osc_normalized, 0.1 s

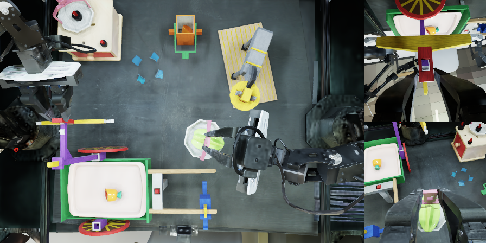R -28 -48 302, 16 85 -50, 98 -18 -1, 18. L 22 263 292, -73 -10 -68, 3 -99 11, 22. Camera -3 0 852, 3 1 -100, 0 -100 -1

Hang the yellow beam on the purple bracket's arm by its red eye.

[0.000, 0.000, 0.000, 0.000, 0.000, 0.000, 0.84, -0.017, -0.001, -0.013, 0.000, 0.000, 0.000, 0.66]
